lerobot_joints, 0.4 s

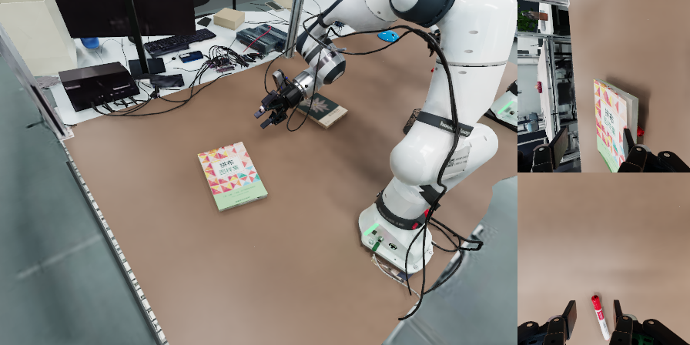R joints 30 -1 -20 -150 -37 141 -50, 421 -518 117, 4 -37 -93, 100 2 4, 43. L joints -17 22 1 -128 69 111 -57, 515 610 135, 12 88 -47, -7 -46 -88, 61. Camera -56 1151 773, 46 -46 -76, -63 -77 8
{"right_j1.pos": 29.7, "right_j2.pos": -1.4, "right_j3.pos": -19.8, "right_j4.pos": -149.7, "right_j5.pos": -37.3, "right_j6.pos": 140.8, "right_j7.pos": -49.6, "right_grip.pos": 49, "left_j1.pos": -16.8, "left_j2.pos": 21.9, "left_j3.pos": 1.2, "left_j4.pos": -128.4, "left_j5.pos": 68.8, "left_j6.pos": 110.6, "left_j7.pos": -57.5, "left_grip.pos": 70}

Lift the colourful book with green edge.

{"right_j1.pos": 26.4, "right_j2.pos": -0.4, "right_j3.pos": -22.2, "right_j4.pos": -152.1, "right_j5.pos": -48.4, "right_j6.pos": 144.2, "right_j7.pos": -51.2, "right_grip.pos": 48, "left_j1.pos": -16.8, "left_j2.pos": 25.1, "left_j3.pos": 3.0, "left_j4.pos": -132.9, "left_j5.pos": 80.0, "left_j6.pos": 116.4, "left_j7.pos": -64.9, "left_grip.pos": 70}
